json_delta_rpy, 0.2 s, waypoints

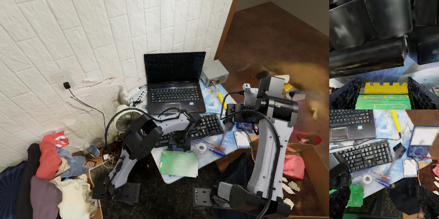R 267 -267 310, 46 3 -89, 2 -100 -3, 94. L 216 -51 15, -24 3 -97, -3 -100 -3, 64. Camera -103 9 898, 54 3 -84, 6 -100 1

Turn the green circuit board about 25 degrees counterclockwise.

{"right": {"position": {"x": 0.0, "y": 0.0, "z": 0.1}}, "left": {"position": {"x": -1.3, "y": 0.2, "z": 8.3}, "rotation": {"roll": -0.8, "pitch": -0.9, "yaw": -0.8}}}
